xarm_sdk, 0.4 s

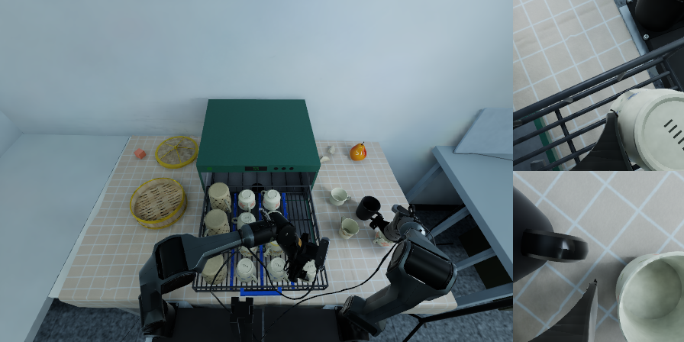R 274 -496 51, 23 -24 -94, -74 -67 0, 92. L 119 -155 155, -19 -47 -86, -92 39 -1, 58. Camera -97 12 897, 62 0 -78, 2 -100 2
right.set_servo_cartesian([274.0, -496.4, 51.2, -179.7, -19.5, -47.8])
right.set_gripper_position(781)
left.set_servo_cartesian([119.1, -154.6, 155.0, -179.6, -30.4, -113.0])
left.set_gripper_position(496)

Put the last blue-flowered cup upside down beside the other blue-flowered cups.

right.set_servo_cartesian([273.0, -496.1, 51.2, -179.7, -19.9, -47.9])
right.set_gripper_position(474)
left.set_servo_cartesian([119.3, -154.8, 155.1, -180.0, -30.5, -112.8])
left.set_gripper_position(610)
